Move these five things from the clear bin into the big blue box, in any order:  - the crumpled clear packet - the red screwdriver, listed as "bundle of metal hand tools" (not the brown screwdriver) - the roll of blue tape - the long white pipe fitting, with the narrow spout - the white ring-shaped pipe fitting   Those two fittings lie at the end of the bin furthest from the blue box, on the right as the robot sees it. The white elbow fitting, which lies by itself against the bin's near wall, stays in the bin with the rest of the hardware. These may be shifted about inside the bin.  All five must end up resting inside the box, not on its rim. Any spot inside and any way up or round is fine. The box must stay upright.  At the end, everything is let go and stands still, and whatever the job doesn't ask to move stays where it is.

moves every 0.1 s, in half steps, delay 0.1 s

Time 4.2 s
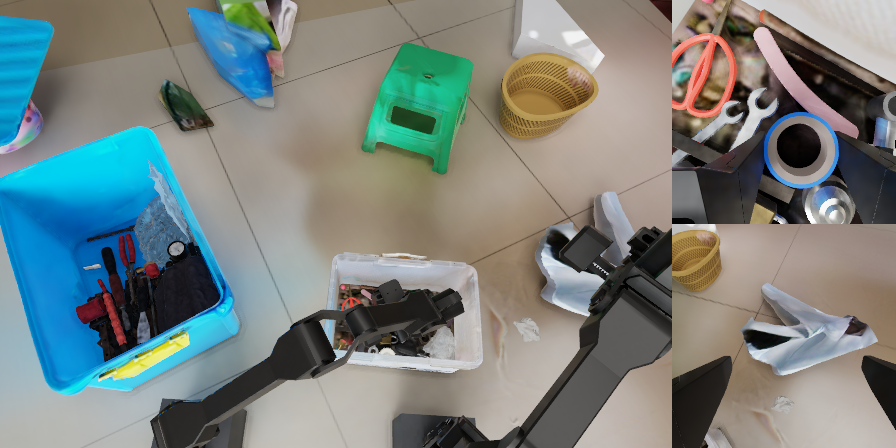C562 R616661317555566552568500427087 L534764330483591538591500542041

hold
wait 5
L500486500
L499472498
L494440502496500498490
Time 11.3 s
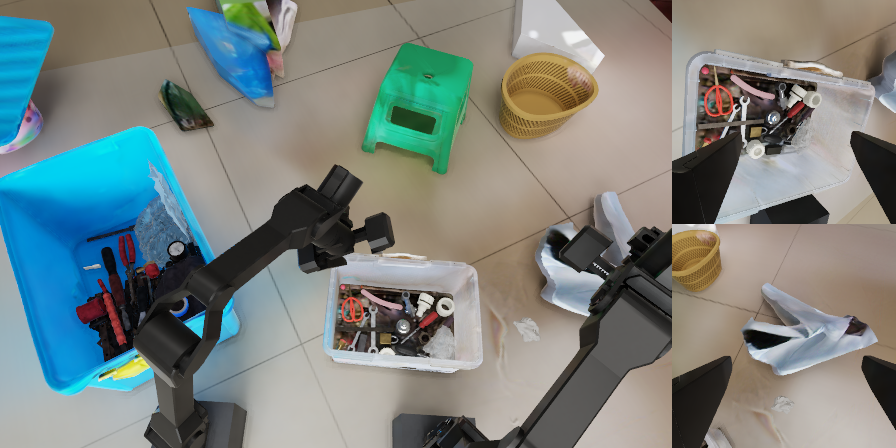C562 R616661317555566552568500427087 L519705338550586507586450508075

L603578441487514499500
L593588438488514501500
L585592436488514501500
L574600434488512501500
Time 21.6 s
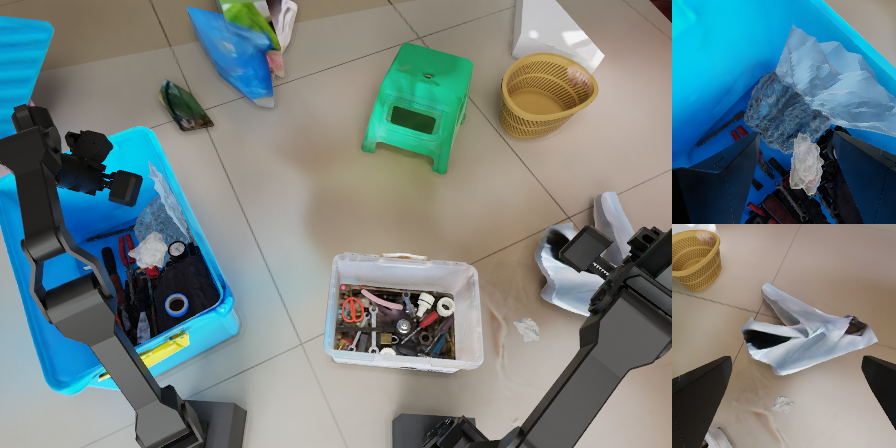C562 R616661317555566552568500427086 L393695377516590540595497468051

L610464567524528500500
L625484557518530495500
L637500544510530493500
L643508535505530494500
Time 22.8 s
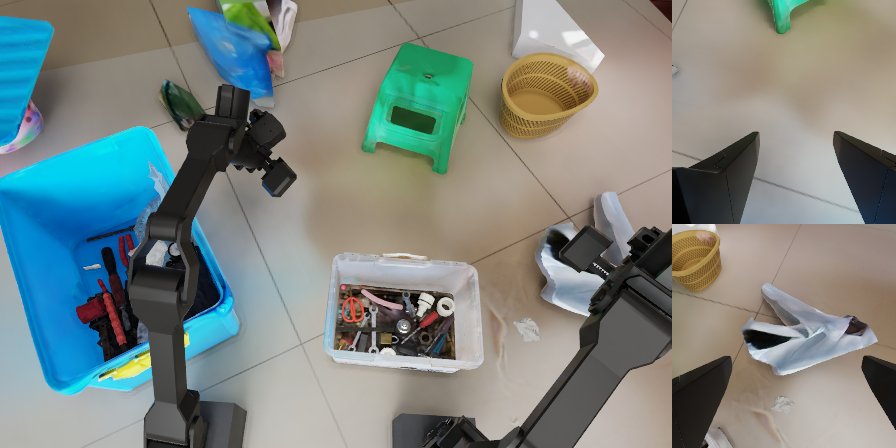C562 R616661317555566552568500427086 L474699394537582544564512424051

L638530467509518506500
L637530463511518505500
L636530454511520502500
L633530446511520502500
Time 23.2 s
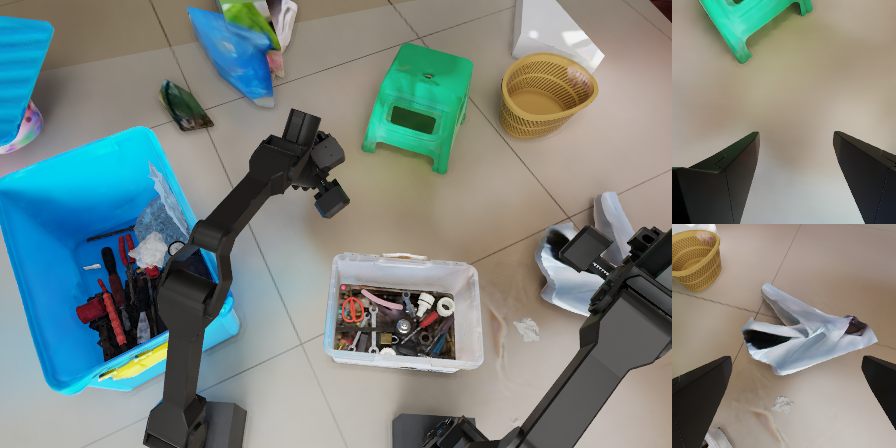C562 R616661317555566552568500427086 L502705387540580545553520417051

L630528439511518502500
L629526433512518499500
L624526426512518496500
L619526420511520495500
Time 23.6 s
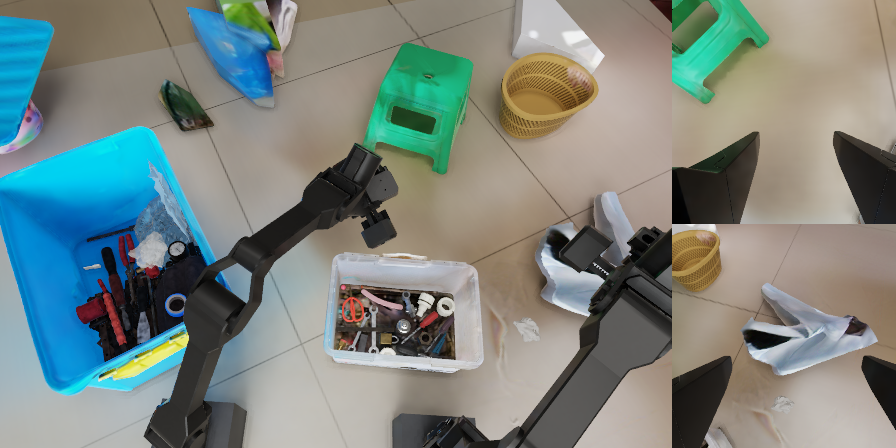C562 R616661317555566552568500427086 L528711374546576545541527413051

L615528413511520495500
L610526409511520495500
L606532400511518495500
L598534396510518493500
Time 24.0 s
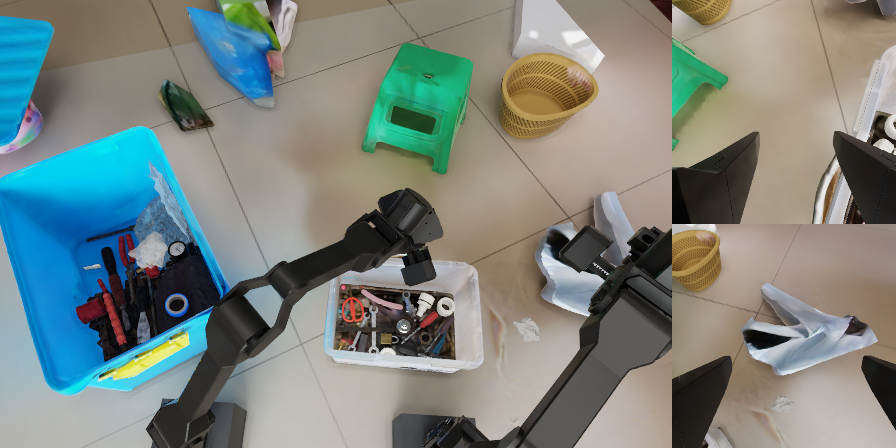C562 R616661317555566552568500427086 L551716357555571544529533410051

L580546401507514495500
L565554411505512497500
L542566437504502499500
L527576455504496499500
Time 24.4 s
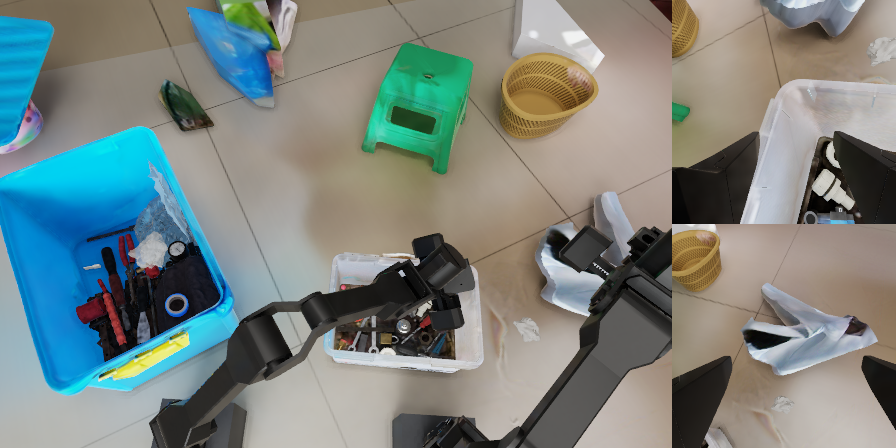C562 R616661317555566552568500427086 L566725337562567542522537410051

L514584478502490499500
L507588493501488497500
L503566498501492497500
L500542500501494497500
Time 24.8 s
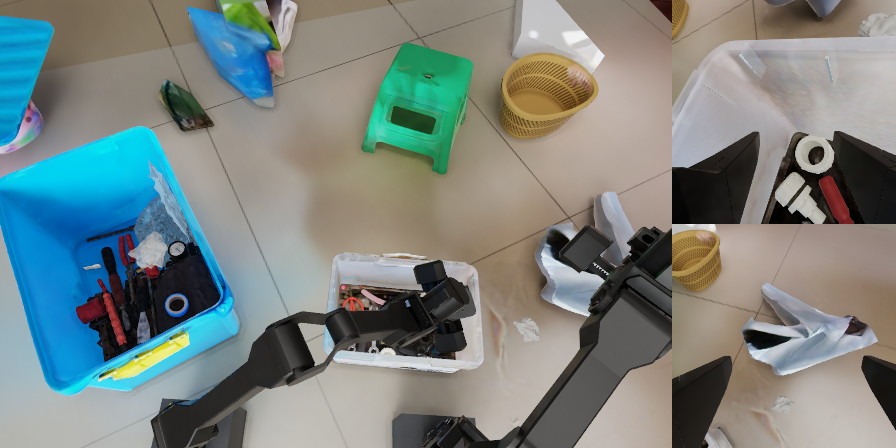C562 R616661317555566552568500427086 L569741333560565547527538412051

L502518499
L500508500
hold
hold
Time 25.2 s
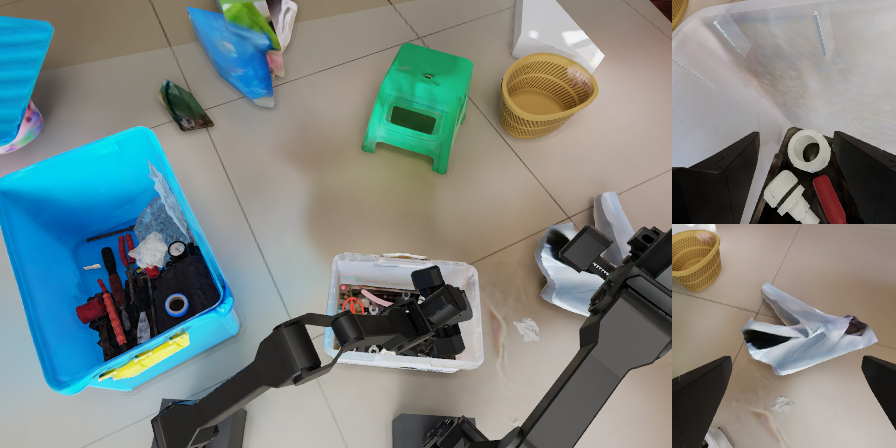C562 R616661317555566552568500427086 L569745333559565548529538412051

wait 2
L503510501
L506516501
L506536501499500498500
L507550503498500497500
L507550507498500497500
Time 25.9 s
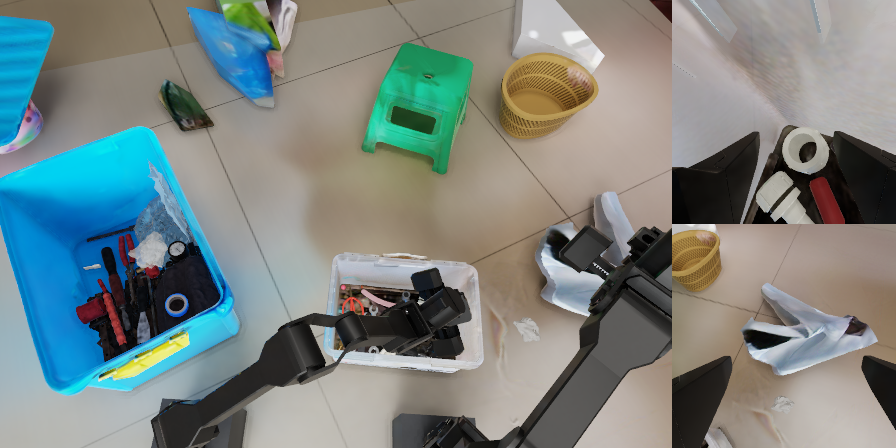C562 R616661317555566552568500427086 L569750333560564548530538412051

L507544510499498496500
L504530512
L505520507
L502508503
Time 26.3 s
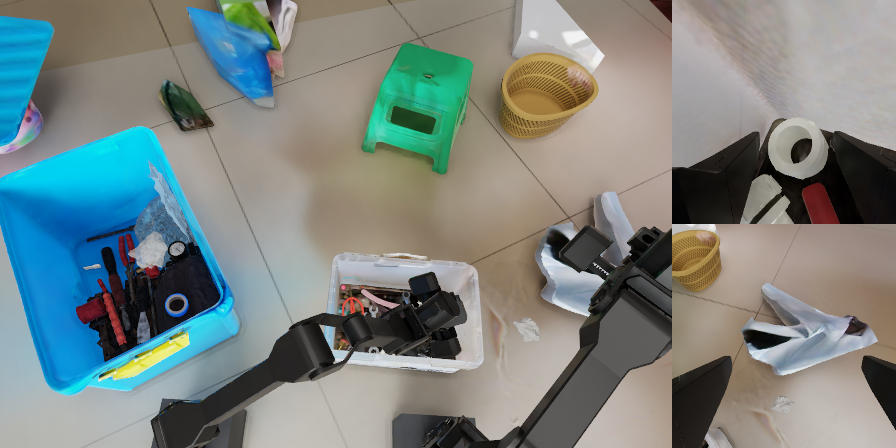C562 R616661317555566552568500427086 L570758334561563548532536412051

L498506501
L497506499499500503460
L497508499499500503460
L497504499500500500462
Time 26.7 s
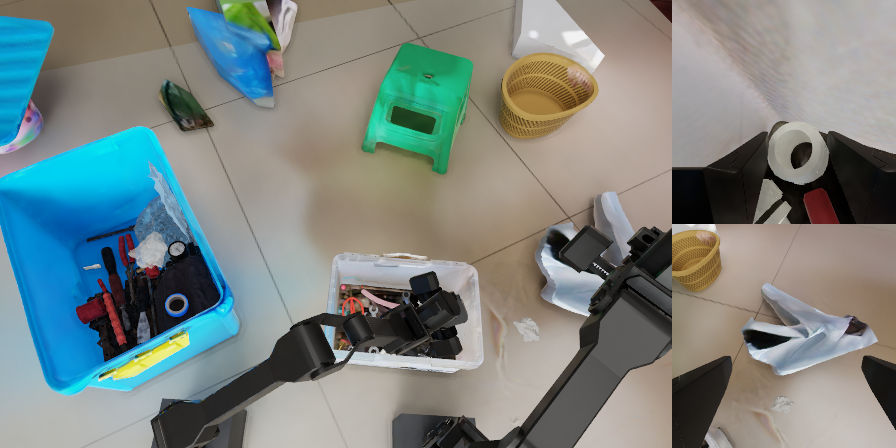C562 R616661317555566552568500427086 L571758335561563549532537413038

L497504499500500500464
L497504499498500501464
L499504498499500503464
L499504498
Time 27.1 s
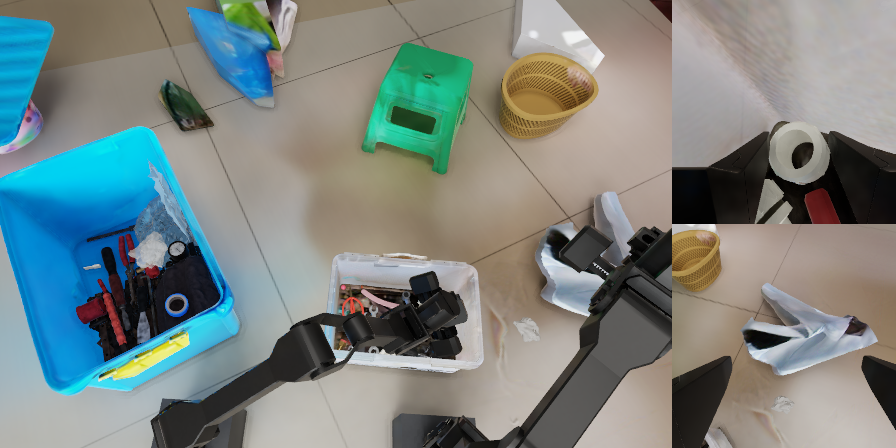C562 R616661317555566552568500427086 L571758335561563549532537413037

hold
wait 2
L499490498
L497478499
L495458496
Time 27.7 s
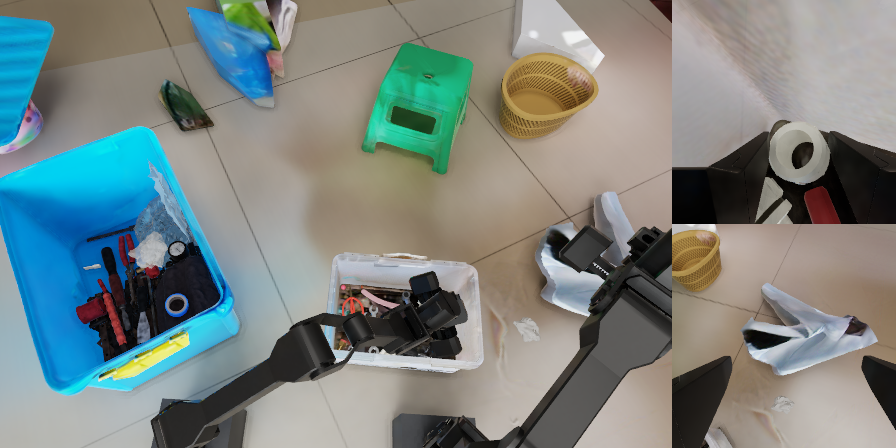C562 R616661317555566552568500427086 L570758335560564548532537412037

L495440496
L496418498
L495410496501502497490
L491394504497504495490
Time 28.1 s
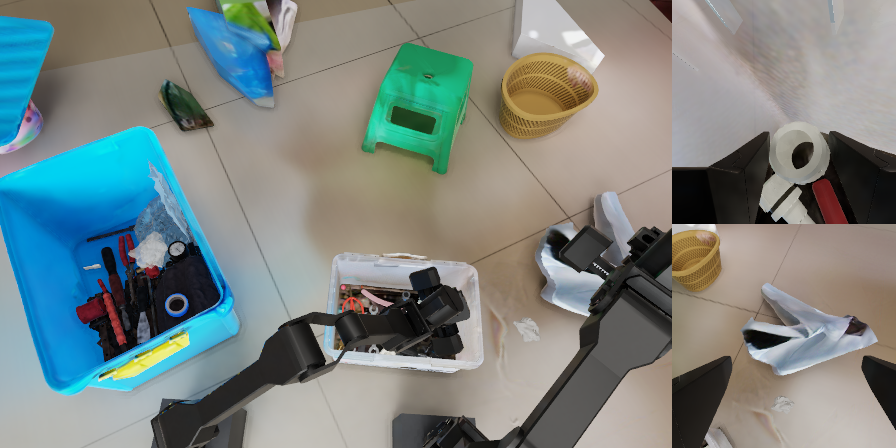C562 R616661317555566552568500427086 L569747334560565548531537412037

L486380515494504492490
L470374533493502490490
L456376545496498491490
L428394562499492496490
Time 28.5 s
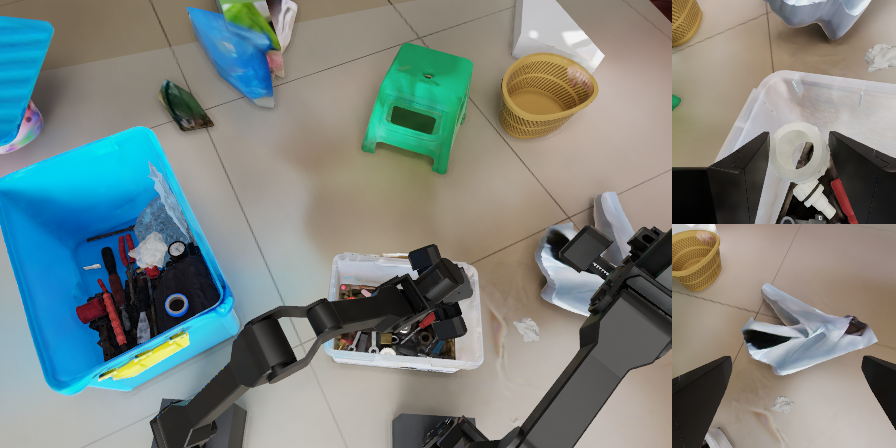C562 R616661317555566552568500427086 L565726338563564544531531410037

L412406573502488499490
L395422577501484502490
L388432578501482502490
L382442572502482503490
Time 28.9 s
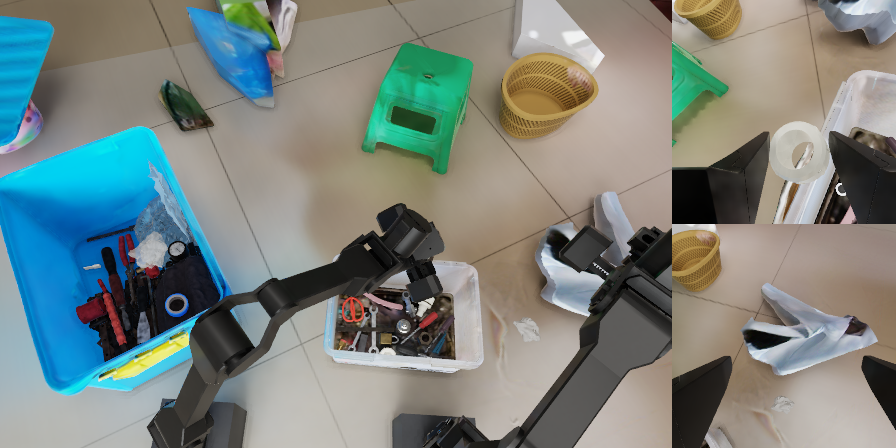C562 R616661317555566552568500427086 L547709352558565549540530413037

L377446568502482503490
L370450561501480504490
L365452555501478504490
L363456544502478503490
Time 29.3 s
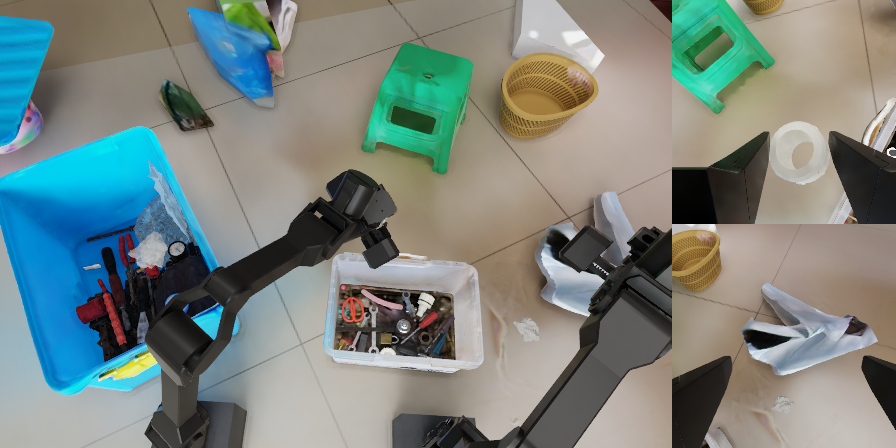C562 R616661317555566552568500427086 L521700365549567556550532419037

L358458538502480503490
L357462529502480503490
L355460523502478503490
L355464513502478503490
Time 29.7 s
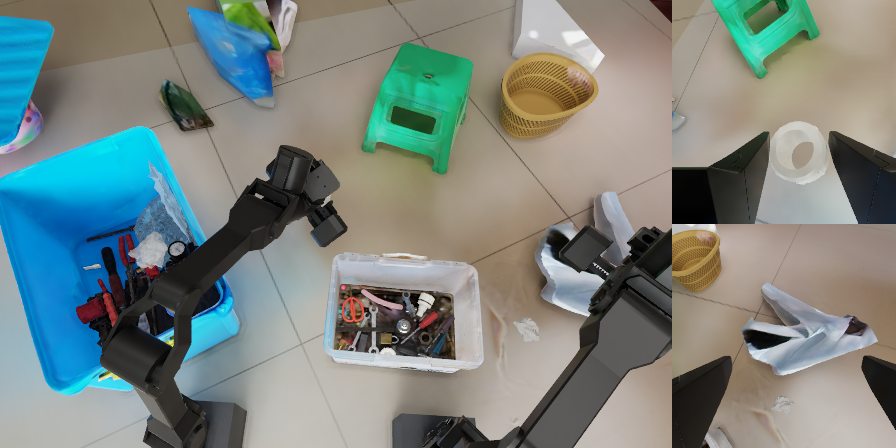C562 R616661317555566552568500427086 L493693372538568563560533427037

L354468504502478503490
L353470495504478502490
L353470488504478502490
L356472478505478504490
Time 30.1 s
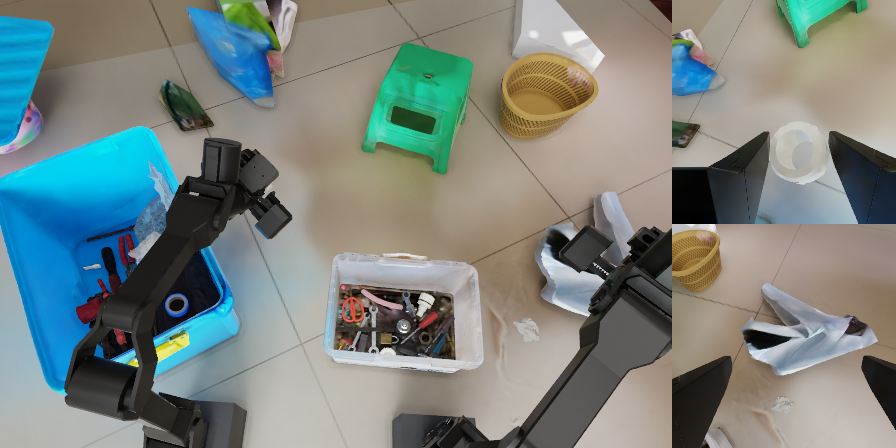C562 R616661317555566552568500427086 L463687372527568568570535438037

L356476471506476505490
L357484463506476505490
L357488455507476507490
L375506450503478508490
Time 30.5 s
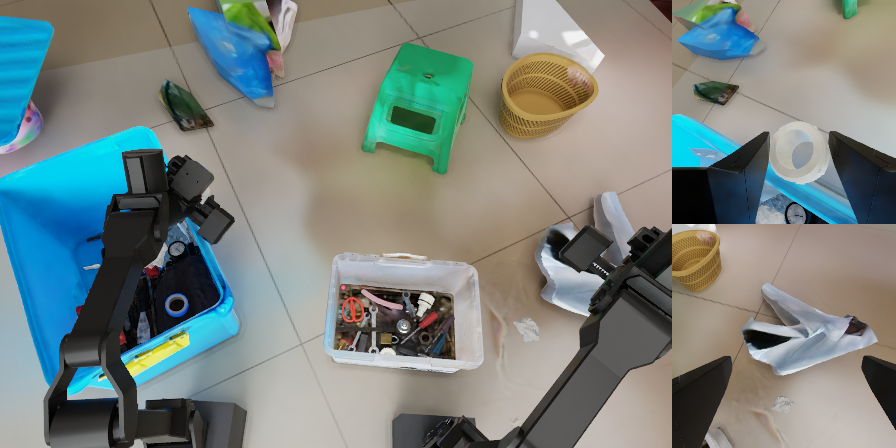C562 R616661317555566552568500427086 L434684366513567573578538451037

L391522449497480507490
L420552444490486500490
L437574437485490493490
L461596440485494486490
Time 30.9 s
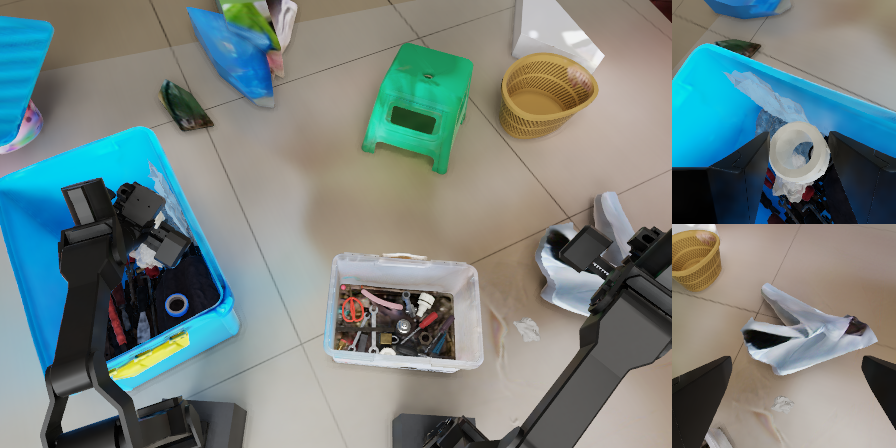C562 R616661317555566552568500427086 L414692354503571570584537459037

L472604446487492482490
L499604464490490478490
L520596476493488476490
L522574490497490482490
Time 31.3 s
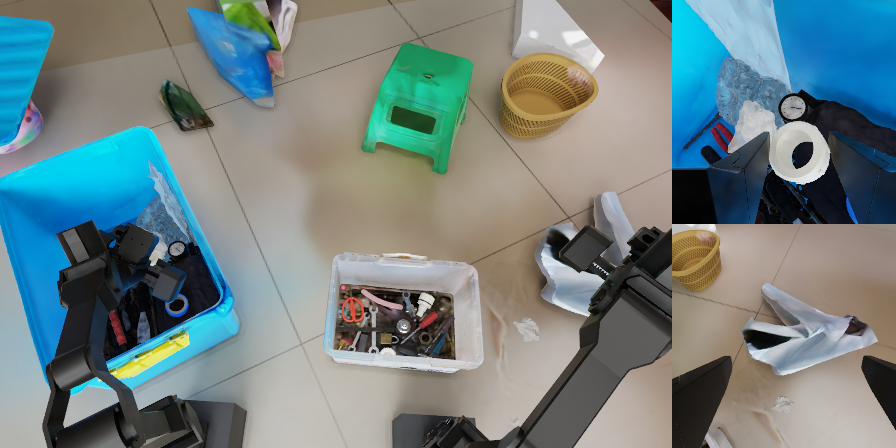C562 R616661317555566552568500427086 L411713344509577563590521461037

L515558494500492493490
L506536501
L501524502502498503490
L497508502502498503520
